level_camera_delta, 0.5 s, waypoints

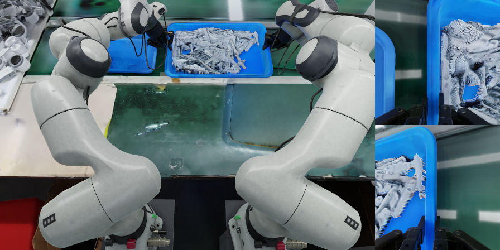R 363 921 899, -37 89 28, 92 38 -1, 17. L -99 920 899, 39 92 9, 92 -39 -1, 17. Camera 923, -1 88 47, 100 1 0

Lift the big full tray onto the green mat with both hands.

R499457497500500501483 L499458498501500500484
